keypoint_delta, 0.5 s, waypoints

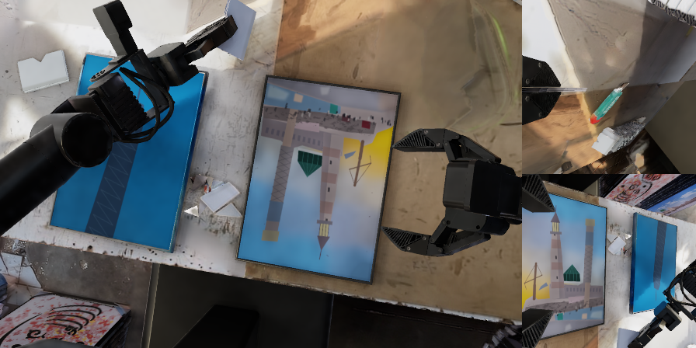R 101 641 24, -67 74 11, 16 0 99, 103. L -140 787 317, 61 46 64, 71 -67 -19, 5. Camera 850, -10 99 7, 99 10 0

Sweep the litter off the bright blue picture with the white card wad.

R500500500500500500500500500 L498525501509492497487511503
